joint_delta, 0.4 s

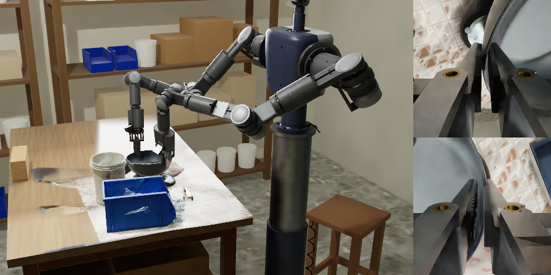R joints -53 75 91 -75 34 109 -15, 591 -296 104, 8 35 -93, 33 -89 -30, 5. L joints -144 -113 153 -45 -58 74 -88, 507 -126 116, -13 -43 -89, 55 -78 30, 5. Camera 973 1687 908, -31 -89 -34, -94 33 0

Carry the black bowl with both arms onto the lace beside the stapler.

R507498502493503510503495 L501500483481517516492495
